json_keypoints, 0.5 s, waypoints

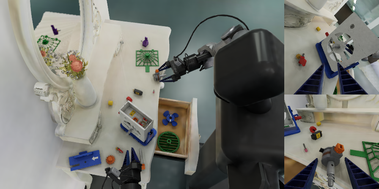R 290 -416 25, 89 41 -21, 43 -90 2, 65. L 377 52 91, 23 -96 -14, -64 -26 73, 31. Camera 280 334 1124, 7 -49 -87, -99 -14 0
{"right": {"points": [183.5, -465.9, 49.7, 271.7, -377.7, 24.0, 308.1, -454.9, 25.6]}, "left": {"points": [348.8, 167.6, 107.9, 360.5, 45.4, 109.3, 393.1, 58.9, 72.1]}}

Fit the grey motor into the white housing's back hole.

{"right": {"points": [183.4, -465.3, 49.0, 280.4, -395.9, 23.5, 298.9, -435.0, 24.3]}, "left": {"points": [348.7, 167.5, 107.8, 360.5, 45.4, 109.5, 393.4, 59.0, 72.0]}}
